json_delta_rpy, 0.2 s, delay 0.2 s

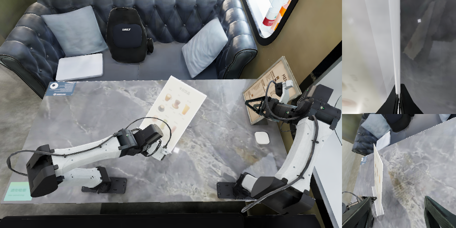R 259 -297 325, 59 63 -51, 18 -71 -68, 63. L 192 98 105, 48 -17 -86, -71 51 -49, 4. Camera -120 -12 900, 50 3 -87, 4 -100 -1

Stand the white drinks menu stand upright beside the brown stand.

{"right": {"position": {"x": 0.3, "y": -0.7, "z": -0.2}, "rotation": {"roll": -0.2, "pitch": -0.2, "yaw": 0.0}, "grip": 0.65}, "left": {"position": {"x": 5.0, "y": -19.0, "z": -3.4}, "rotation": {"roll": -1.2, "pitch": -1.9, "yaw": -4.5}, "grip": 0.00}}
